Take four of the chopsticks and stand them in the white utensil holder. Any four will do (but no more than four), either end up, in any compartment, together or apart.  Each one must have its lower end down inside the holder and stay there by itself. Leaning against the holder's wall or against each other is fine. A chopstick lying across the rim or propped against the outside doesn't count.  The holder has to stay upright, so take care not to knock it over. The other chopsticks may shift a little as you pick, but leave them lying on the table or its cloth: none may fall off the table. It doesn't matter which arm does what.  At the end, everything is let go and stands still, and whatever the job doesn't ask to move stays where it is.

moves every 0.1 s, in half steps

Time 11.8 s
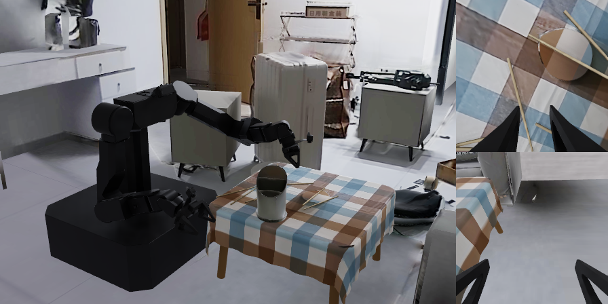C519 R482698613579535450445503416100e378710667 L575685719534593485487489401033e524657788

L543514520510484531500e540418481
L555502531512480523500e537416479
L555498538513480520500
L547508536511482521500
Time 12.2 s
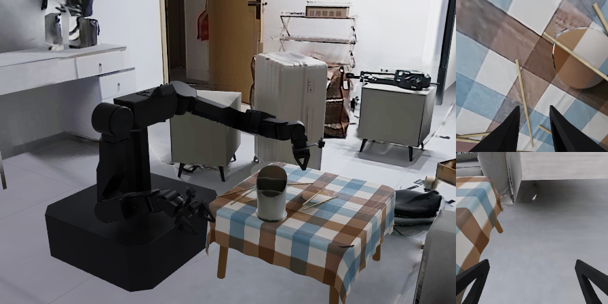C519 R482698613579536450445503416100e378710667 L582687722516598494498494400033e530644783

L539518525508484521500
L540520517507486519500
L532530506505488518500
L530540507506488513500
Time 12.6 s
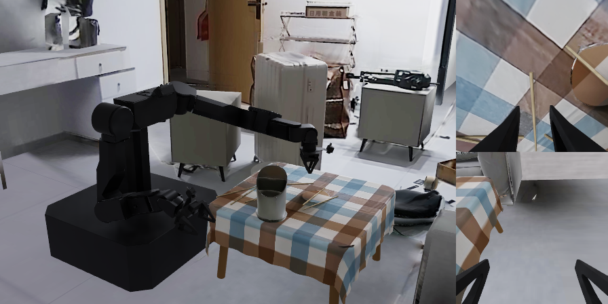C519 R482698613579536450445503416100e378710667 L589693726503600499506499400033e532639777

L518546505503492508500e507486467
L507540500e506486480
L510514508506500498500
L506510501
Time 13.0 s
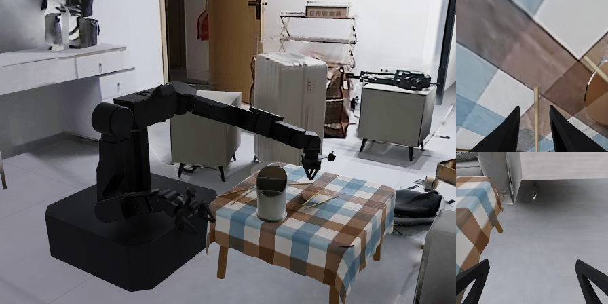C519 R482698613579536450445503416100e378710667 L590701728500600500508500400033e533639773

L503514493
L498518489
L496514490e505484490
L496514493e506482491
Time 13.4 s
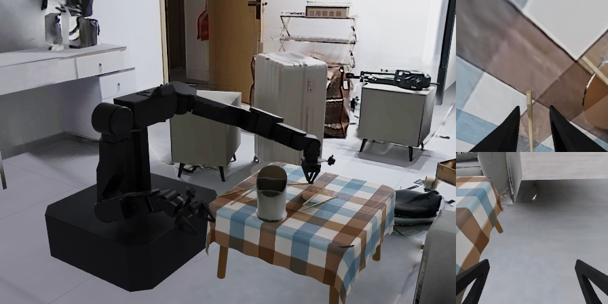C519 R482698613579536450445503416100e378710667 L589705726498600499508499400033e533639772

L506508510507500496500
L511498502
L506496498
L503502498
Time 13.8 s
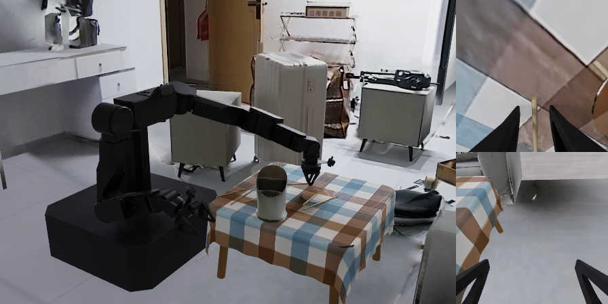C519 R482698613579536450445503416100e378710667 L590707727500600500508500400033e533638771

L503506498e505486492
L500506496e504486491
hold
hold
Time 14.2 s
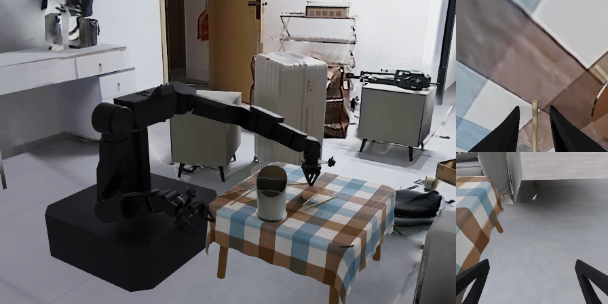C519 R482698613579536450445503416100e378710667 L590707727500600499509499400034e533637771

hold
hold
hold
hold
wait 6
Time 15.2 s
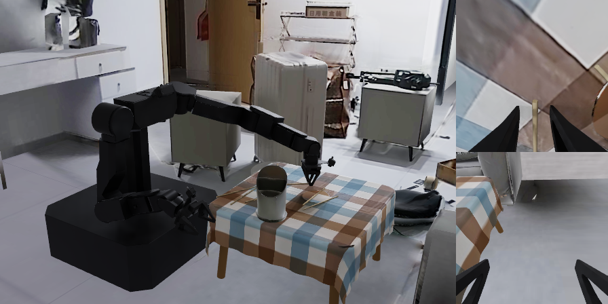C519 R482698613579536450445503416100e378710667 L590707727500600500509500400034e533637771

L499500498500502500480
L499502498500502500480
L497500499499502503476
L498498504499500503488
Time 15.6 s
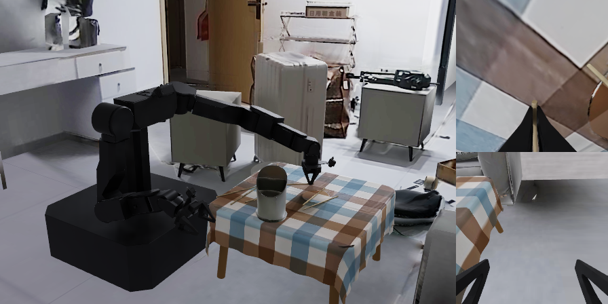C519 R482698613579536450445503416100e378710667 L591707725501600499507499400004e533637770

L500498507
L500498507
L500498507
L500476504
L503454501
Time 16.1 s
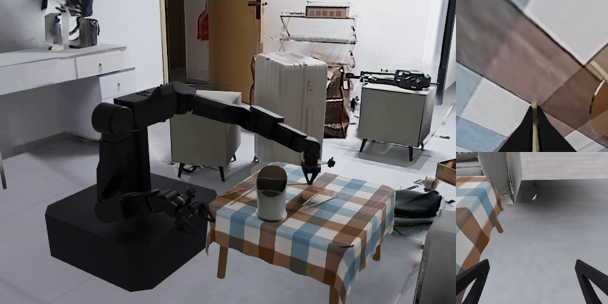C519 R482698613579536450445503416100e378710667 L589707726499600500508500400004e533635770

L506422487498502494496
L513386473496504486496
L514374458489510476496e505428523
L510380453488512470496e502434525
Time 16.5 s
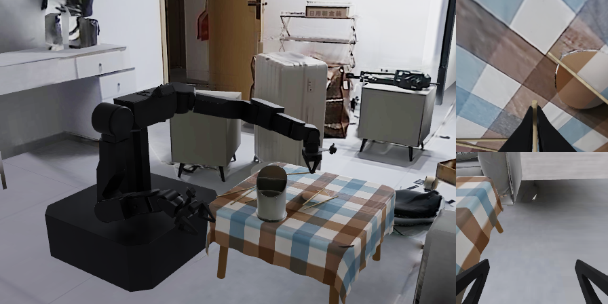C519 R482698613579536450445503416100e378710667 L591688719509600496505496400004e534627772

L502392458489516467497
L503402456486516466497
L497408454484516467496
L502402454484516463497
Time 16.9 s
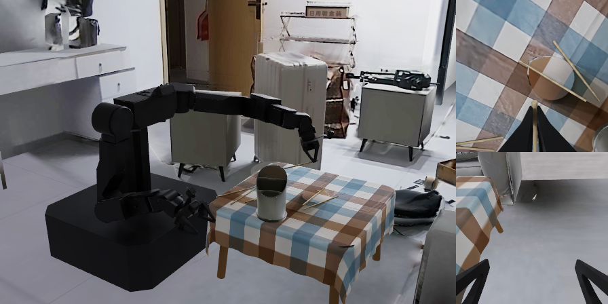C519 R482698613579536450445503416100e378710667 L591673709530594487493489401004e534622775

L498402452483516466497
L496404453483516466497
L495404451485514465497
L492404450485514465497
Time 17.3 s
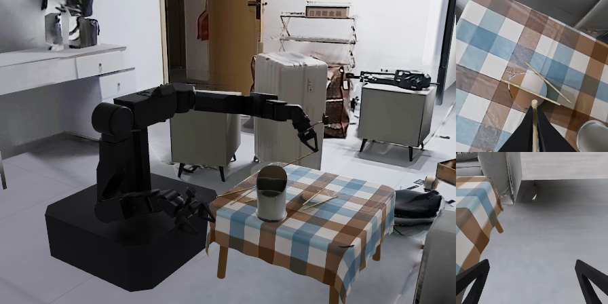C519 R482698613579536450445503416100e378710667 L590657699550583475479483404004e534621777

L490404447484516463497
L485406443483516466497
L482408438484518467497
L478406431483518466497
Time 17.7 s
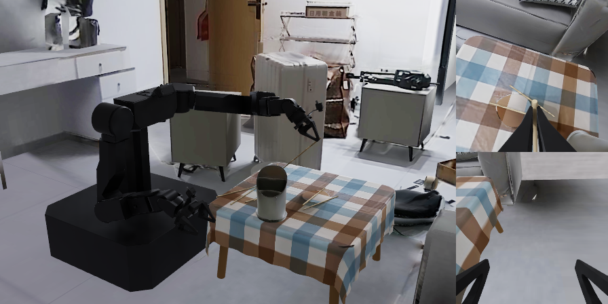C519 R482698613579536450445503416100e378710667 L589642690565566462466481408004e534621776

L473408432483518466497e502508477
L472412433485518465497e503510475
L466426432482518469496
L464438435487516468497
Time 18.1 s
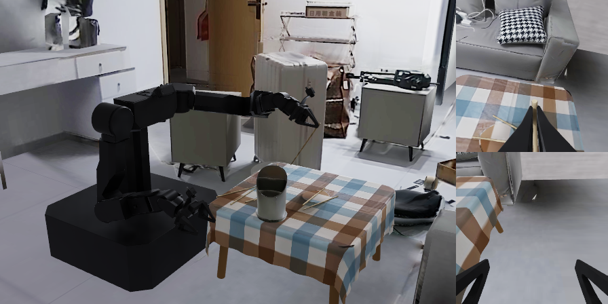C519 R482698613579536450445503416100e378710667 L585624677575542449451482414004e535621771

L461444439488516470497
L457450440488516474497
L455452444489514476497
L451456441489514476497
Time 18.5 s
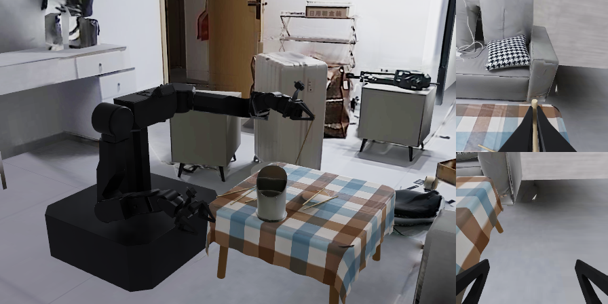C519 R482698613579536450445503416100e378710667 L578614666577522440441487420004e535622765

L446460444490512480497e499512461
L442468449493510485497
L442482454495508492497
L450486466497506495497
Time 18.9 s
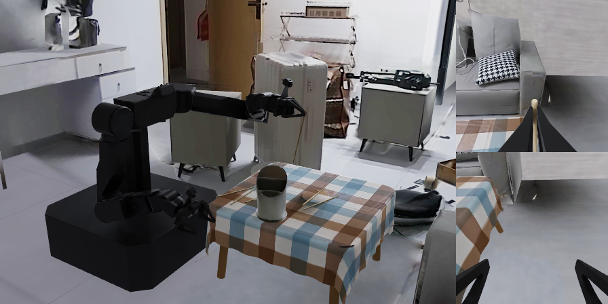C519 R482698613579536450445503416100e378710667 L569608657575512435436490424004e535623758

L464490478
L469488484
L473488487498502497497
L467486481500504496497
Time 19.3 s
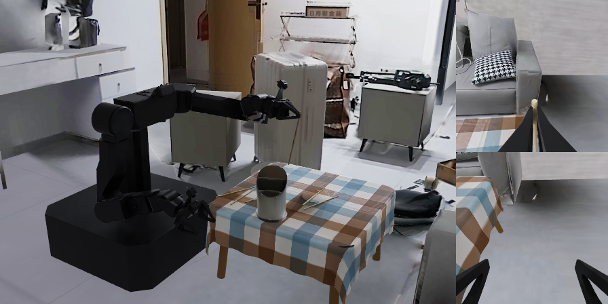C519 R482698613579536450445503416100e378710667 L564609654575512435435490424004e535623754

L470484486
L475482490
L477478493e499498487
L479482492
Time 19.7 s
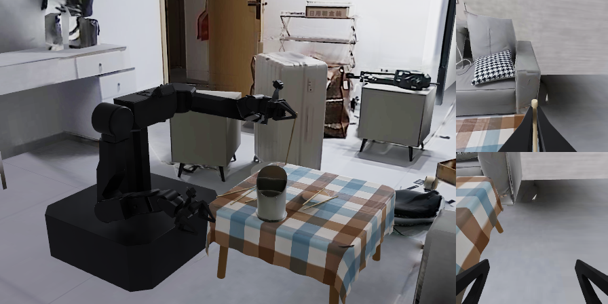C519 R482698613579536450445503416100e378710667 L560609652575511435435492424004e534622752

L477490491
L481490493
L485490495
L488490496
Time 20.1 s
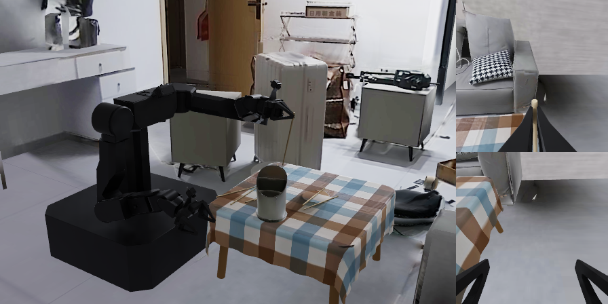C519 R482698613579536450445503416100e378710667 L558608651574511434435491425004e534622750

L491490496
L493490497
L493490497
L494490499
L494490499
L494490499
L494490499
L494490499
L494490499
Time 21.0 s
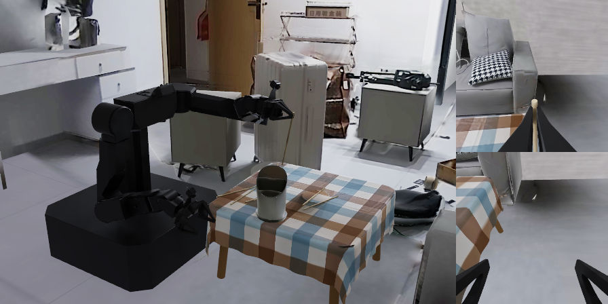C519 R482698613579536450445503416100e378710667 L558608651574511434434491425004e534622750

L496492500
L498492501
L500492500
L500492500
L500494500
L500492500
L501492502
L501492502
L501492502
L501492502
L501492502
L498510501
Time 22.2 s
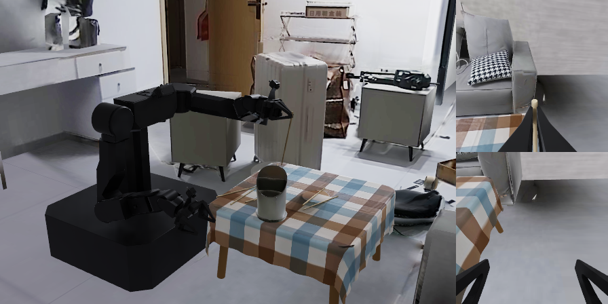C519 R482698613579536450445503416100e378710667 L557608651574511434434491425004e534623750

L494528499
L492560498
L490590495
L490596495504500507497
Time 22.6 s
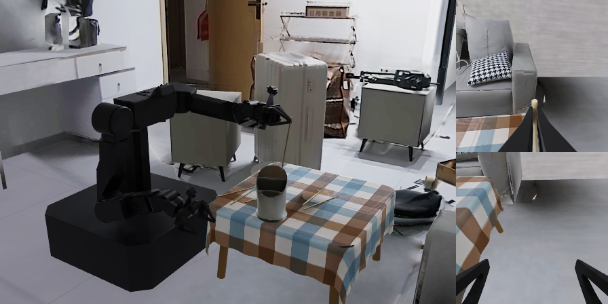C519 R482698613579536450445503416100e378710667 L556615651575508434435491425004e534628750

L488586496
L483580496
L486588497
L486594497505502504497e483572504
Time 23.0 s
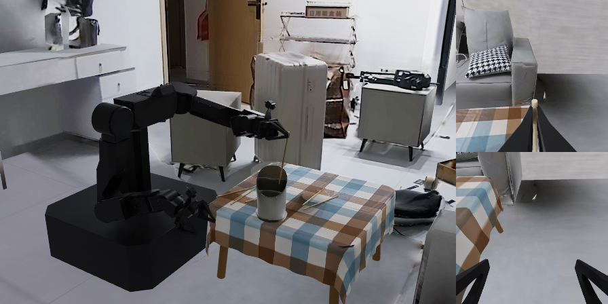C519 R482698613579536450445503416100e378710667 L554628651575507434435491425004e532638750

L487588499e482572505
L489582498503500508497
L494566502502500506497
L494552499
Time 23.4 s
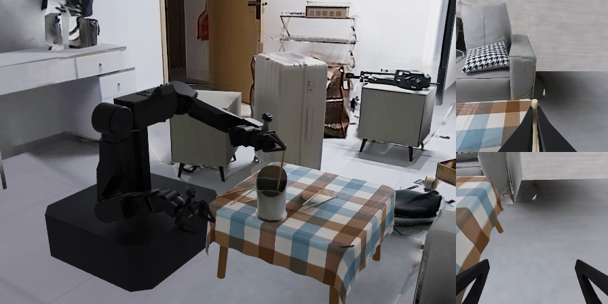C519 R482698613579536450445503416100e378710667 L552639650574508433434491425004e530647751

L497558502
L496546500
L497538502
L497534499
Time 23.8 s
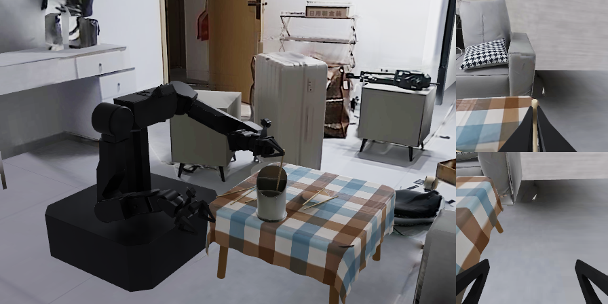C519 R482698613579536450445503416100e378710667 L551644650574508433434491426004e529651751

L496540500
L498538501
L501534502
L502534503
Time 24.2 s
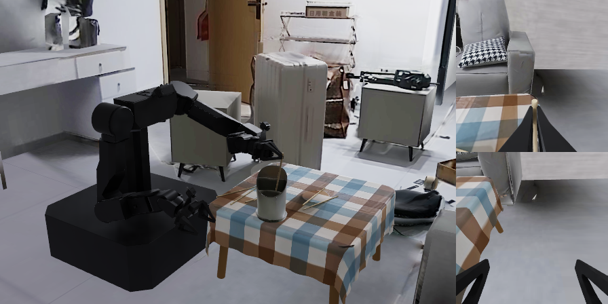C519 R482698613579536450445503416100e378710667 L550646650573508432433490426004e528653751

L501536502
L501534502
L501530502
L504522502
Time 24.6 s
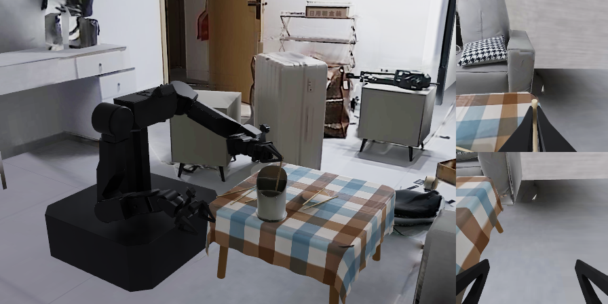C519 R482698613579536450445503416100e378710667 L550648650573508433433490426004e527655752

L504520502
L504522502
L504522502
L504522502
L502522503
L502520503
L501514502
L503510501
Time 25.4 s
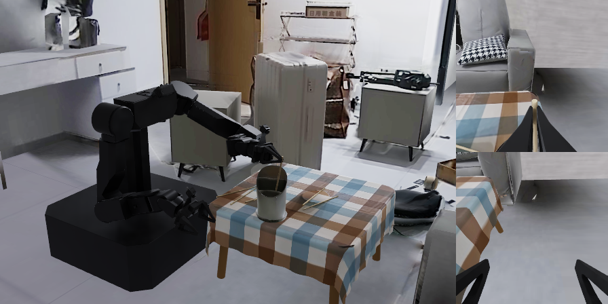C519 R482698613579536450445503416100e378710667 L550650650573509433433490426004e527655752

L503512501
L503510501
L501510502
L501510502
L501510502
L501510502
L501510502
L501510502
L501510502
L503506501
hold
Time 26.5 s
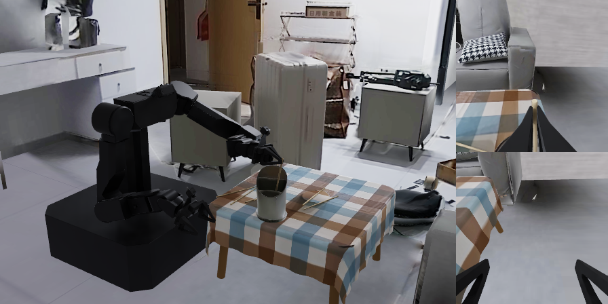C519 R482698613579536450445503416100e378710667 L550651650574510433434490426004e527656752

hold
hold
L500498500500500500527
L500498500500500500527
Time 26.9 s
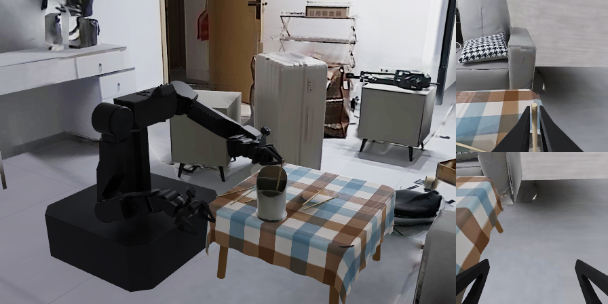C519 R482698613579536450445503416100e378710667 L550651650574510433434490426019e527656752

L500498500500500500519
hold
hold
hold
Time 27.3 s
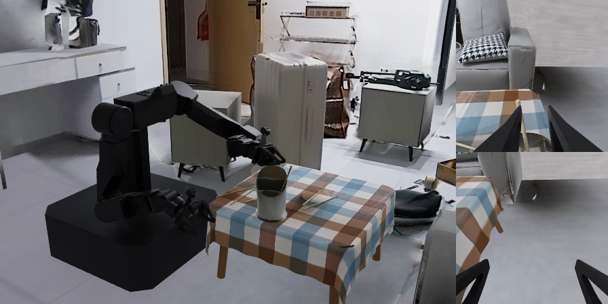C519 R482698613579536450445503416100e378710667 L550651650574510433434490426029e527656752

hold
L484494512500500500505
L469490527500500500505
L446490539506510498500
L436494548514518496500
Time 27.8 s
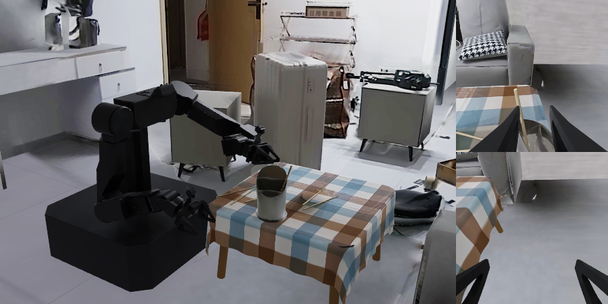C519 R482698613579536450445503416100e378710667 L543652654572513432432492427033e527655754

L451490550515514493500
L458484541517518494500
L453482535522526493500
L462486541525528491500
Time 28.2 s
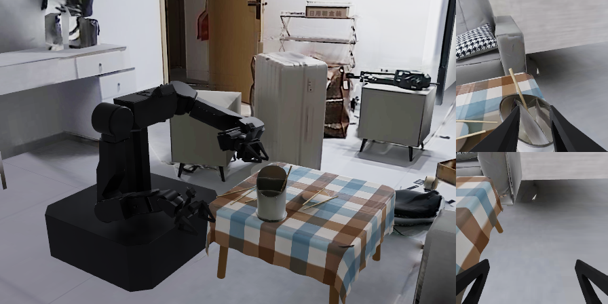C519 R482698613579536450445503416100e378710667 L534653661562522425422504437033e531648763

L466494540528526492500
L469496537526526493500e509456556
L467496533525526494500e506460553
L473500536526522496500
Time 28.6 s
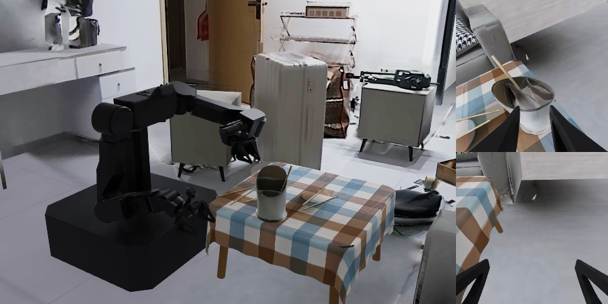C519 R482698613579536450445503416100e378710667 L526657667547537420412518456033e532640772

L472496534526524493500
L472498534526526493500
L472506534527526494500
L478504536526522493500
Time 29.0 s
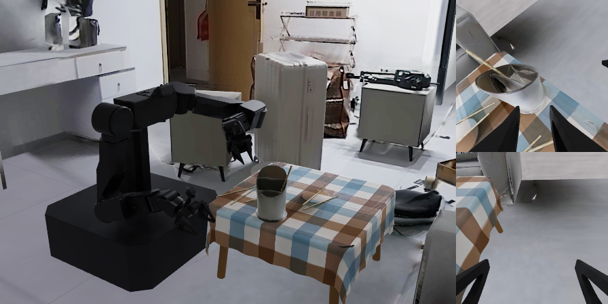C519 R482698613579536450445503416100e378710667 L519660672533552421406528479033e533632779

L475506535526524493500
L473508532527524494500
L478510533527522494500e498470523
L476510529525524494500e497472518
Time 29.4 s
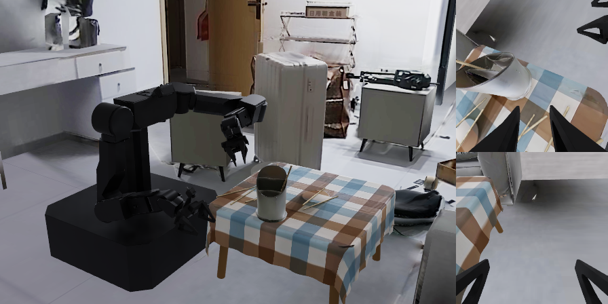C519 R482698613579536450445503416100e378710667 L511665677519567428406533505033e533626781

L482512531526522496500
L485508529526522493500
L485512529526522493500
L484520527527522494500
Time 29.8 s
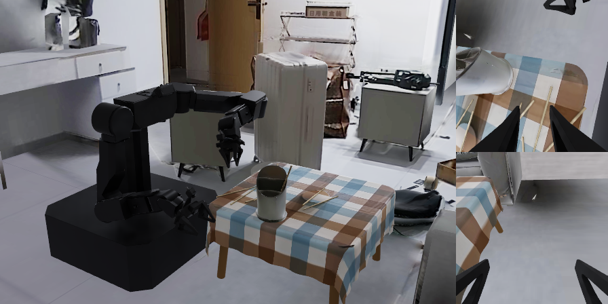C519 R482698613579536450445503416100e378710667 L504669683509580440410532530033e533621781

L486520523526522496500
L486520519526522496500
L481522515526522493500
L481522515526524493500
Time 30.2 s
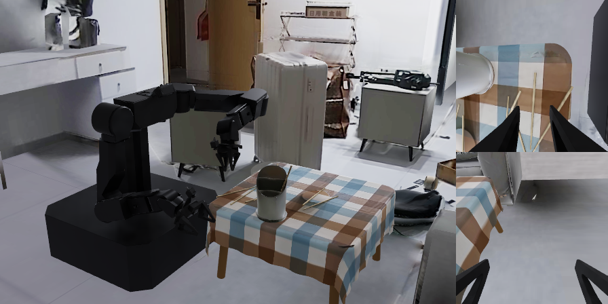C519 R482698613579536450445503416100e378710667 L500676687503590456419527551033e534618777

L481522515526524496500
L489522512526520496500e504492465
L489522512526520496500e503494460
L487524509522520498500
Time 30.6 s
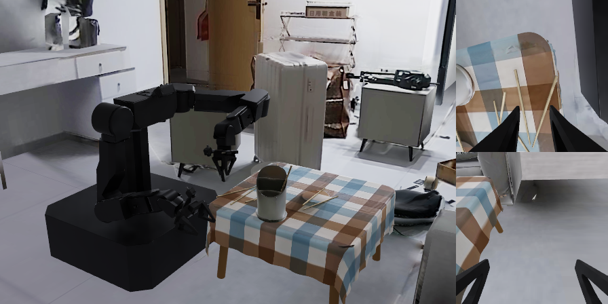C519 R482698613579536450445503416100e378710667 L496682690499596474430518569033e535618769

L488526510522518498500
L494524509519516497500
L495524508518516495500
L495526508518514495500e497478454
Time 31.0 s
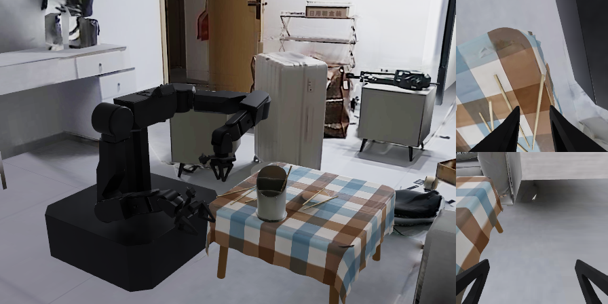C519 R482698613579536450445503416100e378710667 L493689693498599488440509579033e535618761

L493530507517514496500e498478452
L497532507516512495500
L500538507514510496500
L499542506508506497500
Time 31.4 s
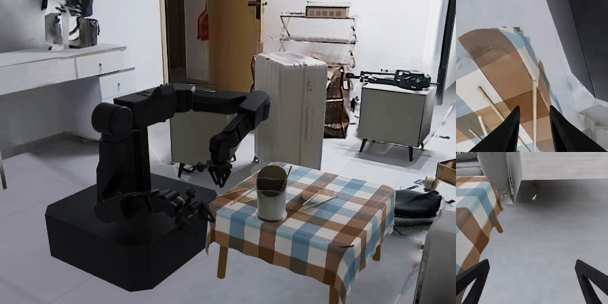C519 R482698613579536450445503416100e378710667 L492695693501600497447503585033e534617753

L500542504504502500500
L495532510507500503500
L500524504e499500487
L501520502e498498489
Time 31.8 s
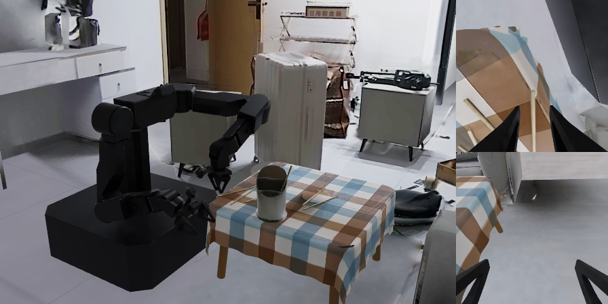C519 R482698613579536450445503416100e378710667 L491702694500600499448500585033e534621751

L505518504
L504508502
L499512503
L498516504
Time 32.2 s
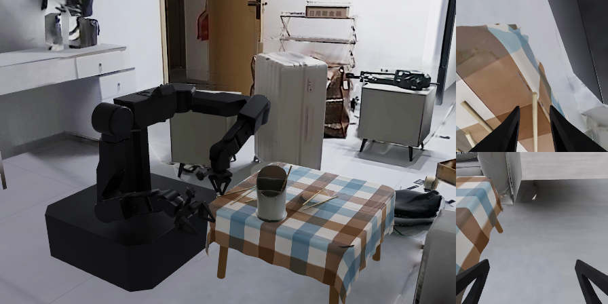C519 R482698613579536450445503416100e378710667 L492704694501600499448501585033e534621750

L499518506
L499516506
L500514504
L499510503
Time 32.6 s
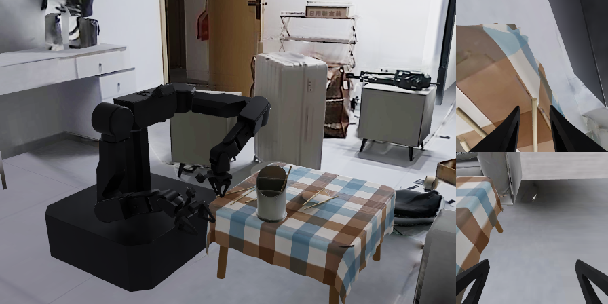C519 R482698613579536450445503416100e378710667 L492706694500600499448501585033e534623749

L498506504
L498502504
L499502506
L499502506
L499502506
L499502506
L499502506
L498502504
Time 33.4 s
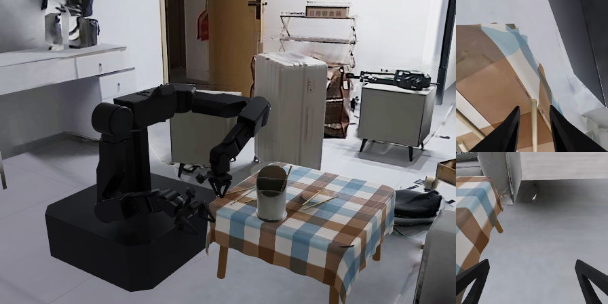C519 R482698613579536450445503416100e378710667 L492707694500600500448501585033e534623749

hold
hold
hold
hold
L501502502500502500488
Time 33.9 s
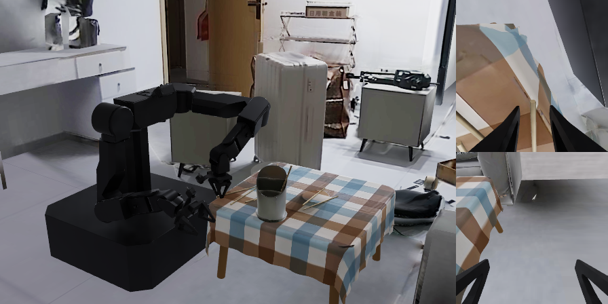C519 R482698613579536450445503416100e378710667 L492707694500600500448501585031e534623749

L503504501500502500488
L503504501500500500486
L501504502500500500493
L499504506501500502482
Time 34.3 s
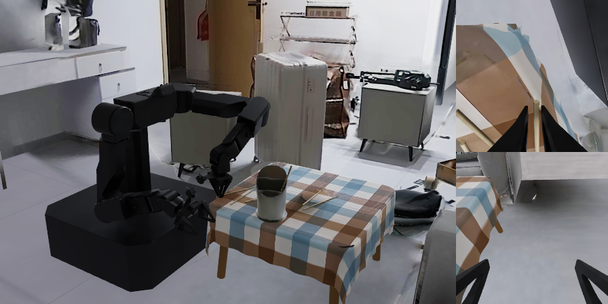C519 R482698613579536450445503416100e378710667 L492707694501600499449502586009e534623749

L499504506501498502485
L504504502
L504504502
L504504502
L504482502
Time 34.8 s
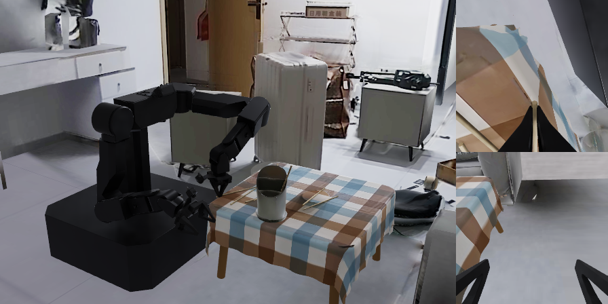C519 R482698613579536450445503416100e378710667 L491707694500600499449501586004e534623750

L504458502
L506416498495498503496
L515380490488496503496
L525364487478490507496
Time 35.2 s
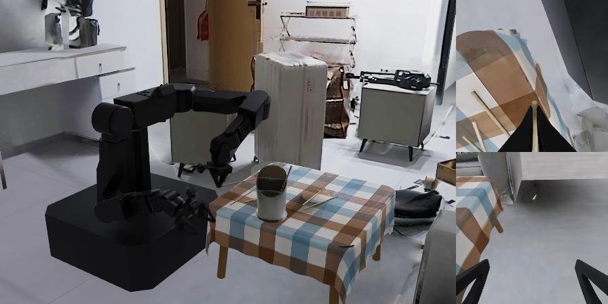C519 R482698613579536450445503416100e378710667 L491693694495600497446500584004e534615754

L521372489473486513496
L520386494471484518496
L520392494471484518496
L522398491470482517496
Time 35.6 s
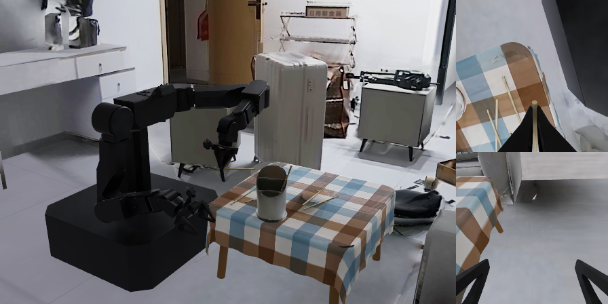C519 R482698613579536450445503416100e378710667 L493673692482596478436506577004e534607770

L523398488469482518496e490490582
L526400488470482519496e488498579
L527404487468482520496
L530410488471480521497
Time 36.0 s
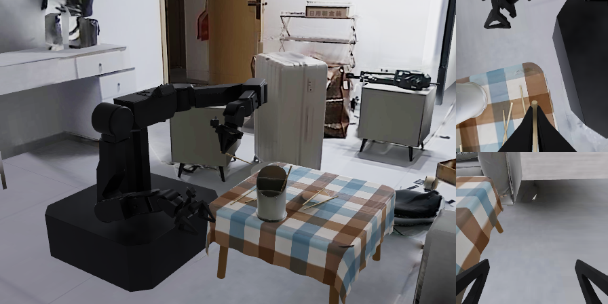C519 R482698613579536450445503416100e378710667 L495655689471585456428510568004e532606783

L537408484470478519497
L543410482471480518497
L545406481471480521497
L552406477470478519497
